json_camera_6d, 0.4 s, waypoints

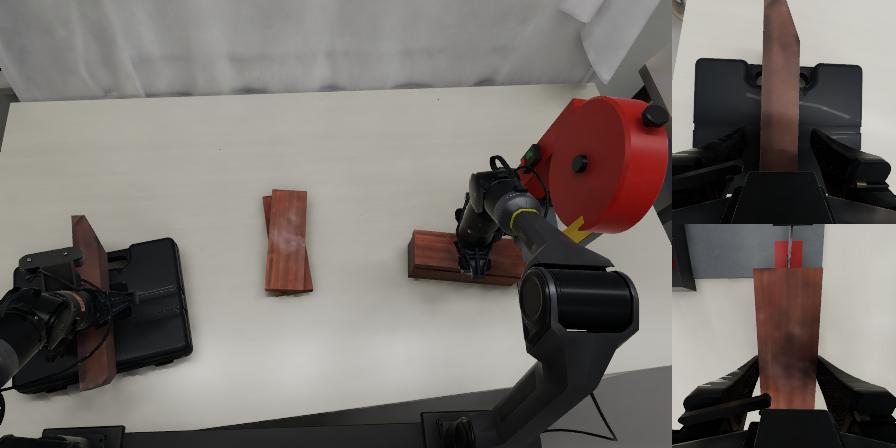R 247 51 898, 6 46 89, -6 89 -46, 70. L -391 132 765, -20 11 97, 96 -18 21, 84. Camera 869, 10 -44 -89
{"right": {"position": [0.247, 0.051, 0.898], "rotation": [0.997, 0.026, -0.076, -0.058, 0.887, -0.458], "gripper": 0.070}, "left": {"position": [-0.391, 0.132, 0.765], "rotation": [-0.203, -0.977, 0.070, 0.960, -0.184, 0.213], "gripper": 0.084}}

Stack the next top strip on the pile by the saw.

{"right": {"position": [0.250, 0.053, 0.899], "rotation": [0.996, 0.023, -0.091, -0.062, 0.887, -0.457], "gripper": 0.051}, "left": {"position": [-0.392, 0.131, 0.764], "rotation": [-0.207, -0.976, 0.074, 0.957, -0.186, 0.220], "gripper": 0.085}}
